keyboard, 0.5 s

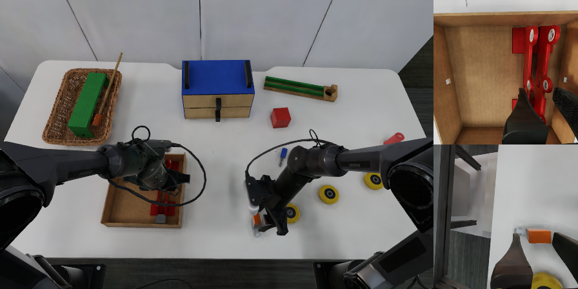R 138 686 150, -30 89 -34, -10 33 94, 51. L -128 679 236, 2 99 11, 100 -1 -1, 42. Camera 733, 3 88 47, 100 -3 0

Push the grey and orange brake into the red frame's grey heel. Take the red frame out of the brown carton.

R> a3 f7 s2 x1 L> f14 w1
